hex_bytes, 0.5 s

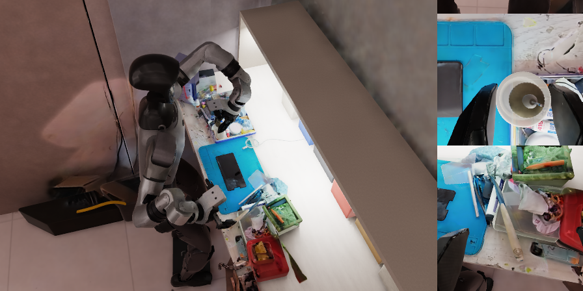R 27 1044 581, 72 59 37, 46 0 -89, 81. L 1 1108 961, -49 87 -11, -26 -3 97, 37. Camera 1196, 0 78 62, 100 0 0

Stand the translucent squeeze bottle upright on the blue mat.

80080080080080080000070966E799A1A880418AD6
